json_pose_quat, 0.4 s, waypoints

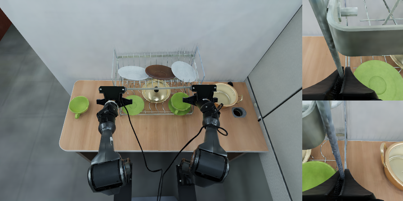R 352 -207 161, 76 2 -64, 2 -100 0, 4. L 334 195 163, 76 1 -65, 1 -100 1, 4. Camera -141 29 936, 51 -1 -86, 1 -100 1
{"right": {"position": [0.352, -0.207, 0.161], "rotation": [0.005, -0.907, -0.008, -0.422], "gripper": 0.004}, "left": {"position": [0.334, 0.195, 0.163], "rotation": [0.000, -0.909, -0.008, -0.416], "gripper": 0.004}}

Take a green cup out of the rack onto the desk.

{"right": {"position": [0.352, -0.204, 0.160], "rotation": [0.013, -0.909, -0.010, -0.417], "gripper": 0.000}, "left": {"position": [0.333, 0.197, 0.160], "rotation": [0.001, -0.911, -0.016, -0.412], "gripper": 0.000}}
